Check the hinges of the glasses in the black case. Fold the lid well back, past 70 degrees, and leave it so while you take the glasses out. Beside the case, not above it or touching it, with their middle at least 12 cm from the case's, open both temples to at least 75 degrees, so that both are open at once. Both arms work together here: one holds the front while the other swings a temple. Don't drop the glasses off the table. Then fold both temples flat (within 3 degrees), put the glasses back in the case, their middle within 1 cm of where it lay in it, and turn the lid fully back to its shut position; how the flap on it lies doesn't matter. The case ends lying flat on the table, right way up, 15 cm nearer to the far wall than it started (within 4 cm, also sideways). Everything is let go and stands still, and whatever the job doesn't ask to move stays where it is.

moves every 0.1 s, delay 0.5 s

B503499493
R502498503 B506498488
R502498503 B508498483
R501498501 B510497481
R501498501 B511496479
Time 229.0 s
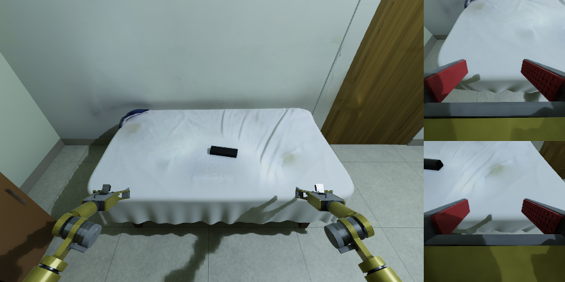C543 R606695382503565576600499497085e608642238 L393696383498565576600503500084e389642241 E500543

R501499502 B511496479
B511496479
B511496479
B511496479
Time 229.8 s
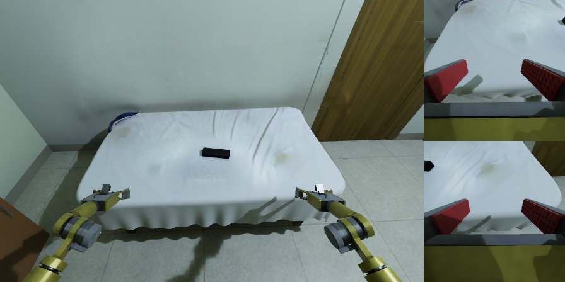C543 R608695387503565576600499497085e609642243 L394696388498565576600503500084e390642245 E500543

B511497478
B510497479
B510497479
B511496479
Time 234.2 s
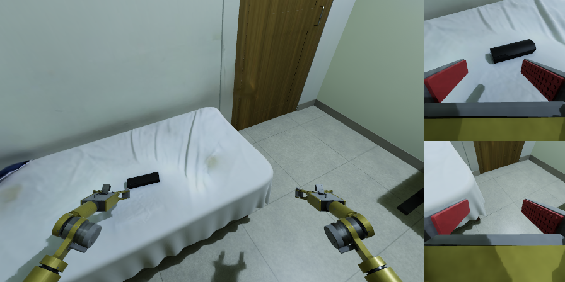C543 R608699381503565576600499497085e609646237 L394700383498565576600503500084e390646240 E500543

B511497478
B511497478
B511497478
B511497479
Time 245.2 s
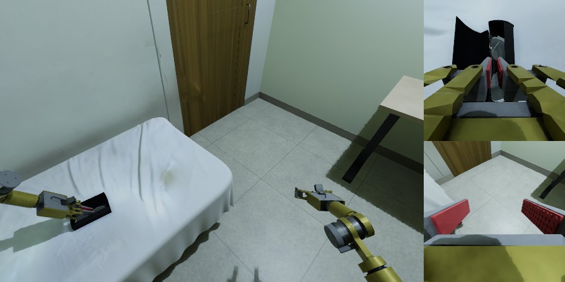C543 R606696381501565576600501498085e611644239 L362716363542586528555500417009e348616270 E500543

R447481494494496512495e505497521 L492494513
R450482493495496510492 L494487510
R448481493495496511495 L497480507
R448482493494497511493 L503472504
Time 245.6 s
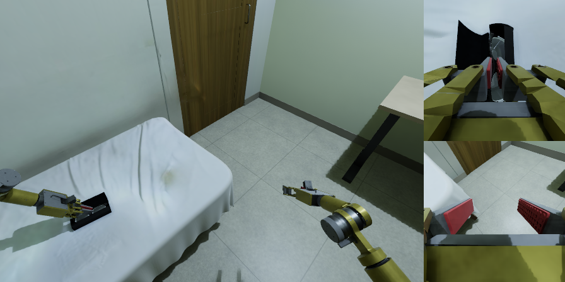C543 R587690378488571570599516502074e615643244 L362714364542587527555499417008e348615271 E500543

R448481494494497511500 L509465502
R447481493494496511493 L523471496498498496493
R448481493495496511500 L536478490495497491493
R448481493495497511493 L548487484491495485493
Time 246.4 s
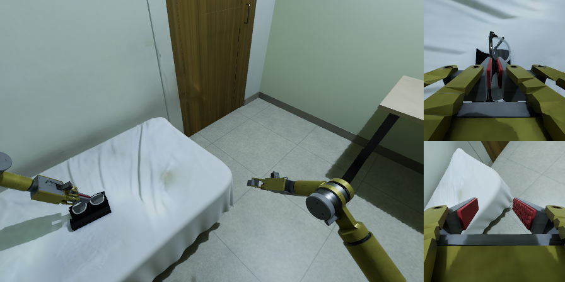C543 R545675372459573555588546506060e606642258 L364698369543586527557497418008e345612273 E500543

R448481493495496511495 L557480489486491478493
R448481493494497511493e496492518 L555475493486491476493
R448482492494497511500e500491521 L554474495486491475493
R451484492495496510493 L550468501485490474493
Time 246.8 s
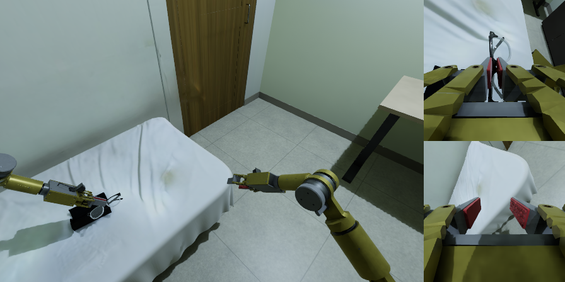C543 R520667368442568545578563505051e599639265 L390693361565574519560465428008e350617272 E500543

R449482491494496511495 L547463506484489473493
R450481492494496511493e492489518 L538462512484489473493
R449481492494497511500e495488521 L532461516483489472493
R455490495496497508494 L523462520484490474493
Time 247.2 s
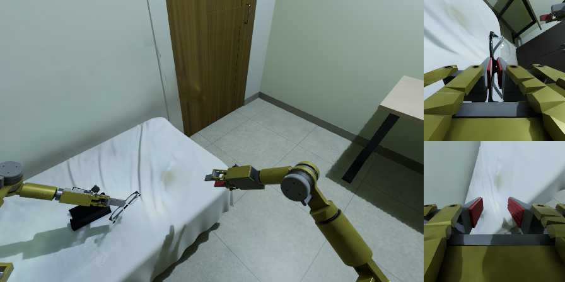C543 R497659365429560536565576502043e593636272 L414684356585551516551433446008e358623271 E500543

R456494497496497507500 L517464522485490475493
R462503502498499504500 L510476516490493483493
R468511506e494485519 L506488508496496491493
R478510504e505486522 L502495503498499496493
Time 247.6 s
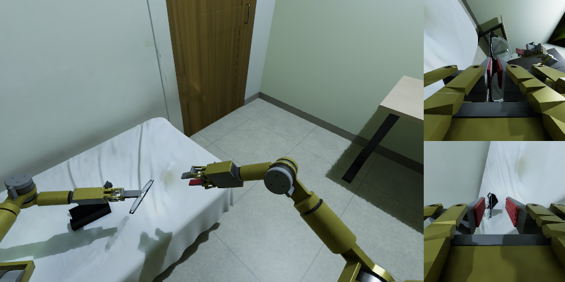C543 R475651361418550526552586498035e588632278 L433669359596518522524406474008e368628271 E500543

R490509503 Le497499500
R495503502
Re501497505
Re503498504
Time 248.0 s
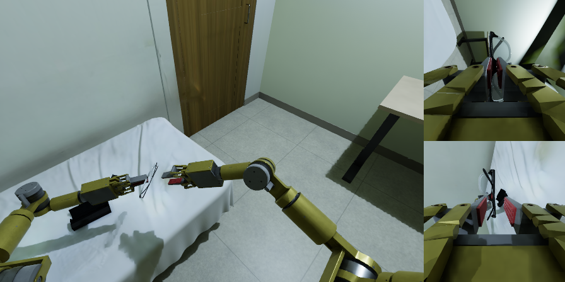C543 R458650361413544522544590495031e582628283 L439656366595494532496400493008e375631272 E500543

hold
hold
hold
R497503501
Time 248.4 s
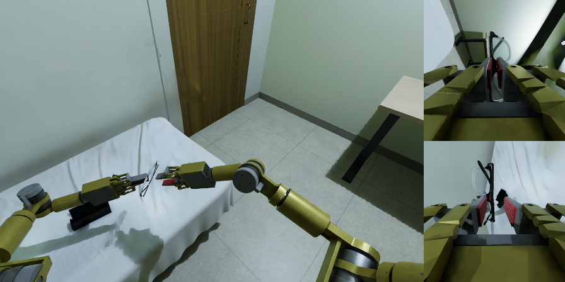C543 R453653362413544522544589496031e582625288 L439655367594492533494400495008e375631272 E500543

R494506502499499500500
R489508504499498501500e501486517
R486509506e500483519
R489510506
R490506503
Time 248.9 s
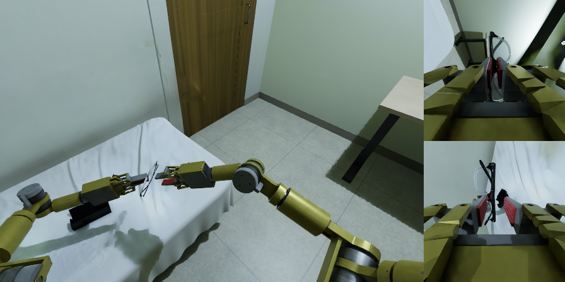C543 R453653363413544522545589496031e583624289 L439655367594492533494400495008e375631272 E500543

R491503502
R494503501e499492507
R497504500e503494507
R501506500
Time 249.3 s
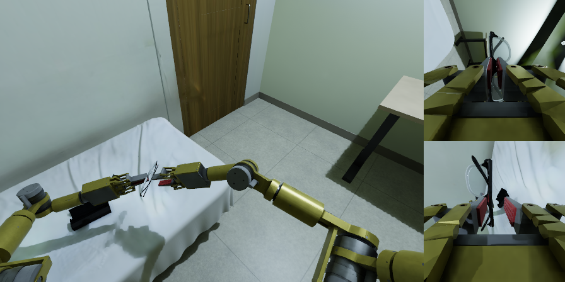C543 R448657364412544520544590496031e582619294 L439655367594492533494400495008e375631272 E500543

R505509499
R508512499
R514516498500500500508
R519518497500500500508
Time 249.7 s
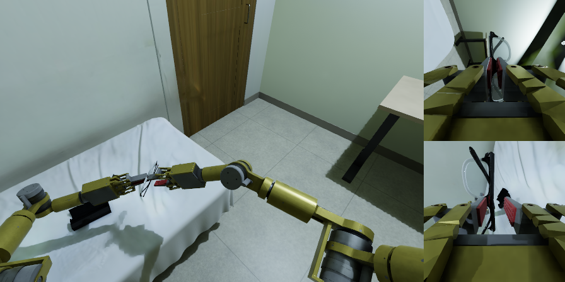C543 R445658365412543520543590496031e579616296 L439655367594492533494400495008e375631272 E500543

R524522497500500500517
R526522497500500500513
R528522494499500500517
R527520491499499500511
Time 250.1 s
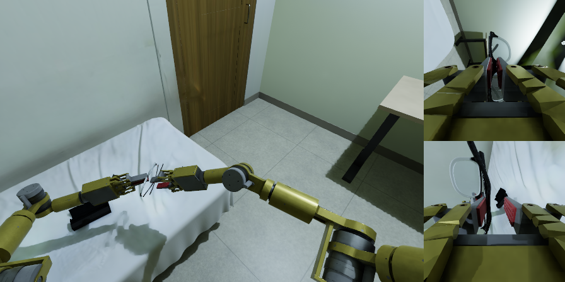C543 R447662364412544520544590497031e582617296 L439655367594492533494400495008e375631272 E500543

R516515480498497500510
R504509470497495500505
R498505471497494500500
R496502476498495500500
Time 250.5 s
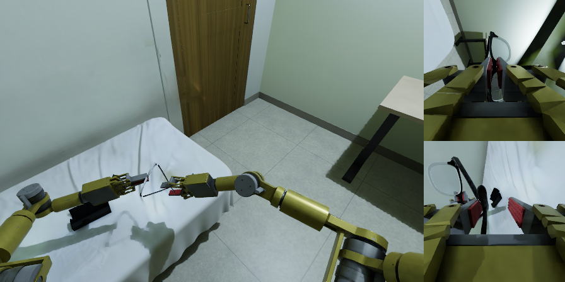C543 R457670363412543520544590497047e589622293 L439655367594492533494400495008e375631272 E500543

R499500496499499500500
R502500512501502500500
R506498529503506500500
R508498538504508500500
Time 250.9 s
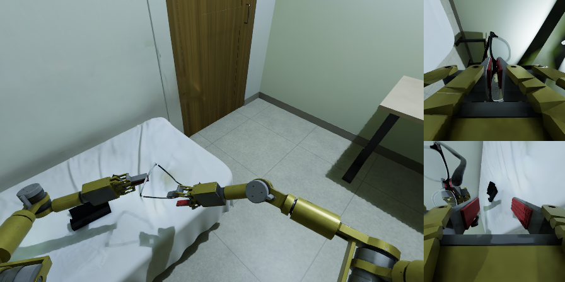C543 R462675354411544514544590496056e595626289 L439655367594492533494400494008e375631272 E500543

R509498540504508500500
R508497540504508500500
R505497529503506500500
R503498518501503500500
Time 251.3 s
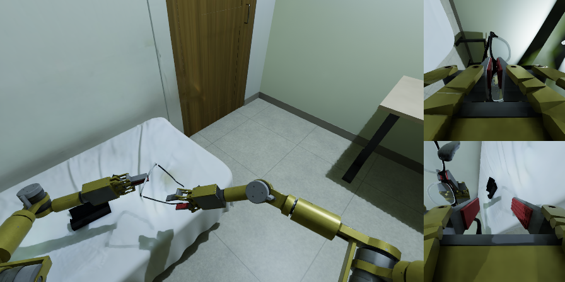C543 R462676354411544514544590496056e595626289 L439655367594492533494400494008e375631272 E500543

R502500508
R501499503
hold
hold
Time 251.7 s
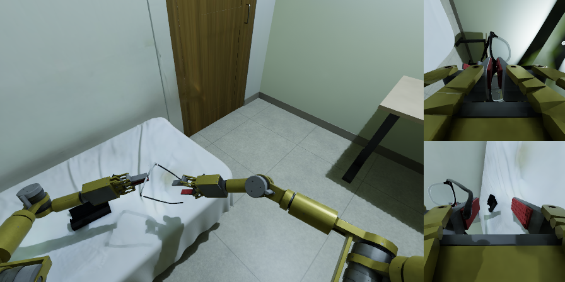C543 R466675370413543526543590496056e593624291 L439655367594492533494400494008e375631272 E500543

R503494499
R505487498
R509483505502502499500
R512482512502503499500
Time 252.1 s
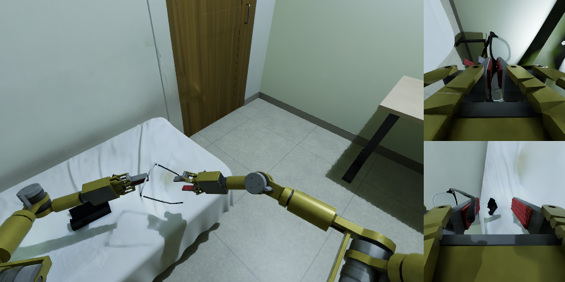C543 R466675373414543528543590496056e593623292 L439655367594492533494400494008e375631272 E500543

R508493521503504500500
R504505529503506500500
R495514515501503500500
R487519499499499500500
R483512482497496500500
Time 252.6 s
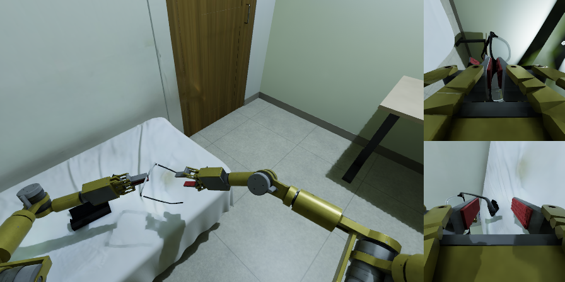C543 R469669375415543530543590496056e595623292 L439655367594492533494400494008e375631272 E500543

R481501469497493500500
R479496467497492500500
R477495467496493501500
R490490470497494501500
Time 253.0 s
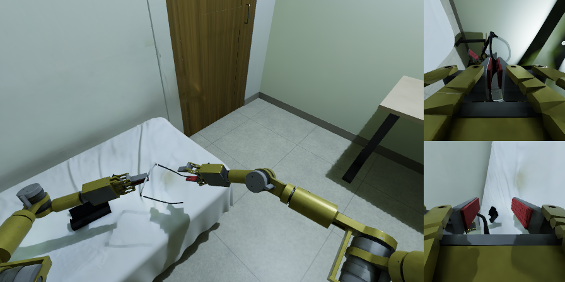C543 R469672382416542536544590497056e593622294 L439655367594492533494400494008e375631272 E500543

R503489471498495500500
R514493466498494500500
R518496459497493500500
R508501455496492500500
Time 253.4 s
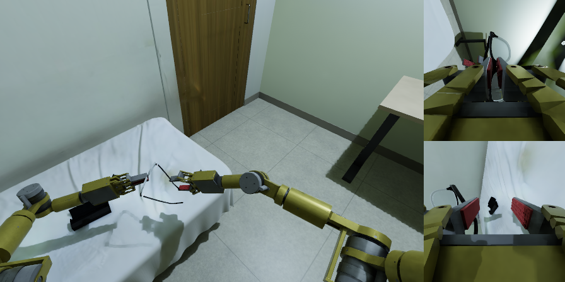C543 R461673371414543526544590496056e591622294 L439655367594492533494400494008e375631272 E500543

R497505453495491500500e500512485
R491513470497494500500e487510486
R487520486498497501500
R491516508500501500500
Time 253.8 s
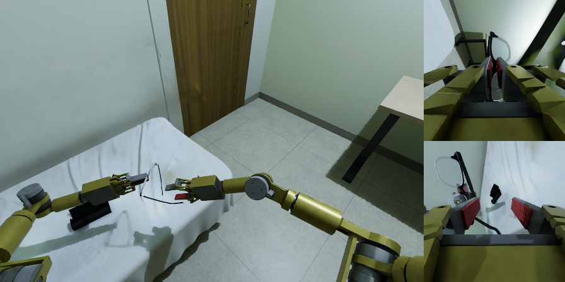C543 R462668356411543516543590497056e596625291 L439655367594492533494400495008e375631272 E500543

R495507527502505500500
R495498535503507500500
R495493538503507500500
R490488534503506500500
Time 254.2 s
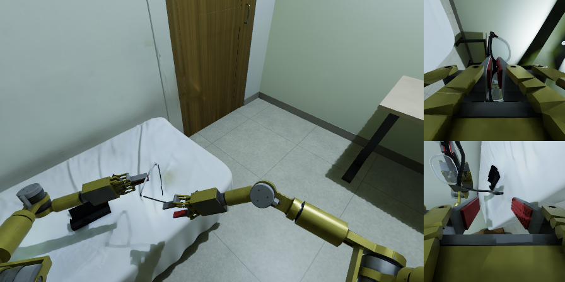C543 R461672340410544504544590497056e597628287 L439655367594492533494400495008e375631272 E500543

R486486531503505500500
R482486522502503500500
R482486515501502500500
R484488508
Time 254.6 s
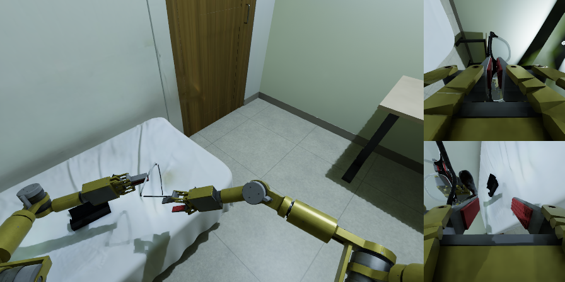C543 R458675351411544511544590496056e591626288 L439655367594492533494400495008e375631272 E500543

R486490505e493488510
R490493503e496490509
R493496502
R502497500
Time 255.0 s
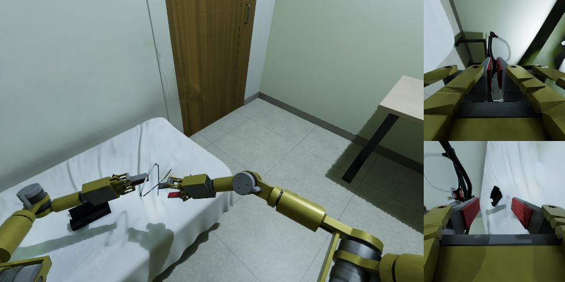C543 R452670362412543518544590496056e584621293 L439655367594492533494400495008e375631272 E500543

R509497498
R516497497
R521496496
R515498497
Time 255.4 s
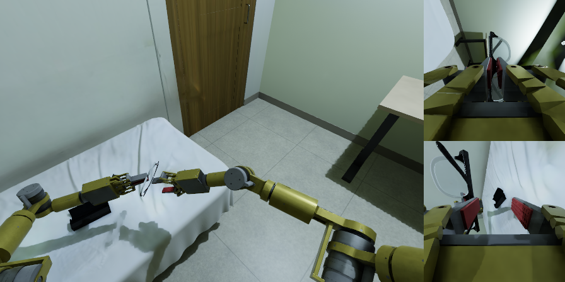C543 R448666365412543519543590496056e581617296 L439655367594492533494400495008e375631272 E500543

R507500498
R502501499
hold
hold
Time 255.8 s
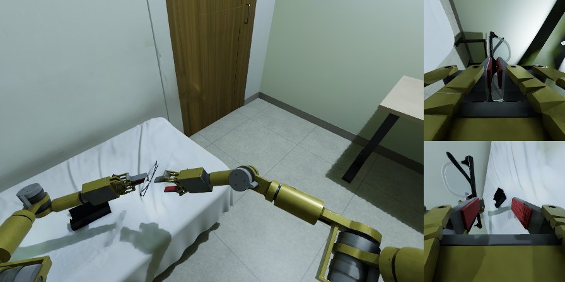C543 R452664364412543519543590496056e585619295 L439655367594492533494400495008e375631272 E500543

hold
R508498497 L497507495503502506493
R517496495 L494515491507504511493
R531495491 L486525484512507519493
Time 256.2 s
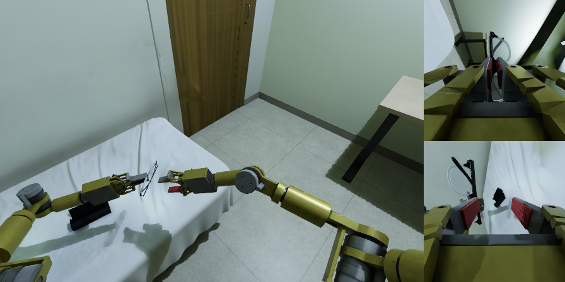C543 R455663363412543519543590496056e590621294 L439655367594492533494400495008e375631272 E500543

R540492488 L481534478516509525493
R545493486e537519478 L471537481517510527493
R545492486e534518475 L464539485516511528493
R545491487 L457536491517511528493
R545492487 L453534494517510527493
R545493487 L448529501515509525493
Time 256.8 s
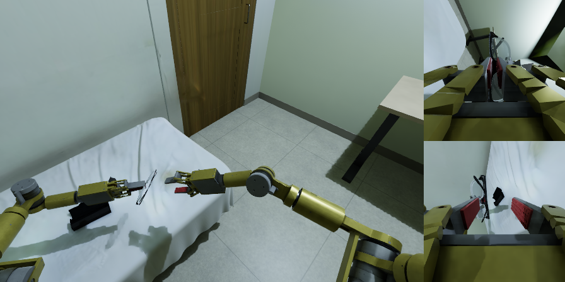C543 R464661360412543519543590496056e598624292 L435663362596509526515403480008e370629272 E500543

R544492487 L446523506514509523493
R537493489 L443520510514509523493
R530496491 L443517511514509522493
R516498495 L442511515513508521493e489490501
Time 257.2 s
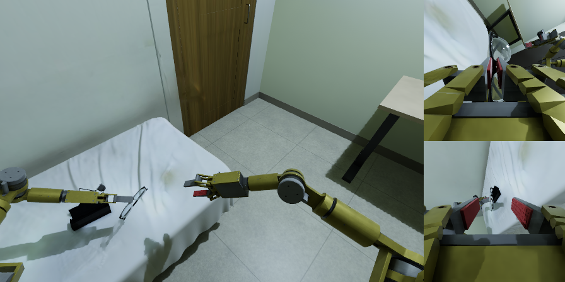C543 R482657354412543519543590497056e614629284 L419679356589543517545425452008e361625271 E500543

R504501499 L443505517512507520493e491490502
L443504519512507519493
L443505519511506518493
L455516512507504512493
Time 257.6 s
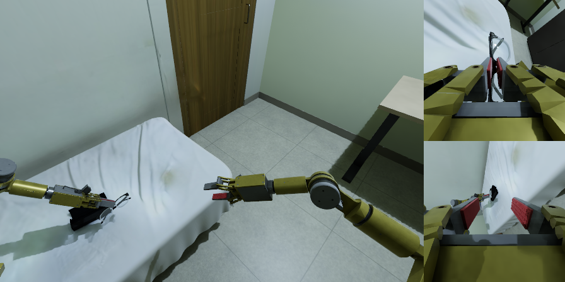C543 R499653349412543519543590496056e628629278 L396690358571568518558457431008e353620271 E500543

L468526505504502506493
L483528501
L496527498
L500517499
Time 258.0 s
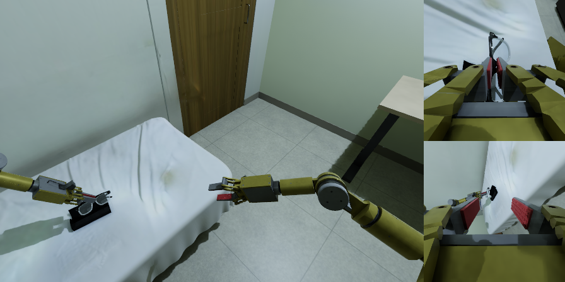C543 R502653348412543520543590496056e631628277 L371693366551582526557490419008e349615272 E500543

L501507499
L501502500
hold
hold
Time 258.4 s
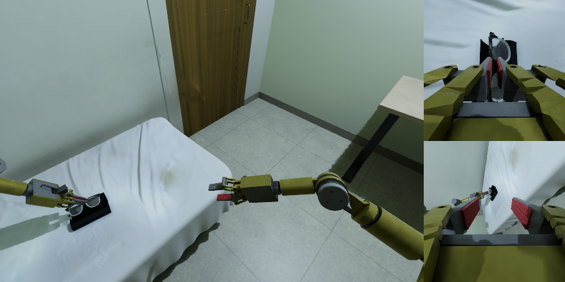C543 R502653348412543520543590496056e631628277 L358703368544585529556500417008e348613273 E500543

hold
L501505501
L501510501
L503513499500501500493
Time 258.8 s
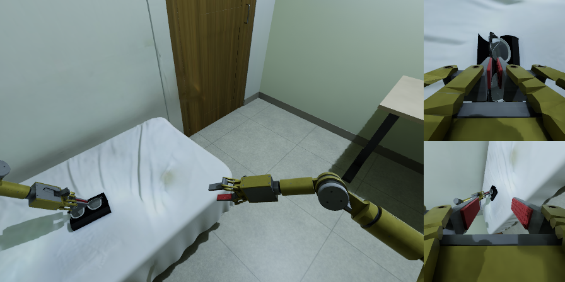C543 R502653348412543520543590496056e631628277 L358707368544585529556500417008e349614275 E500543

L504515497
L504510495
L504505493
L502503495
L501501498
hold
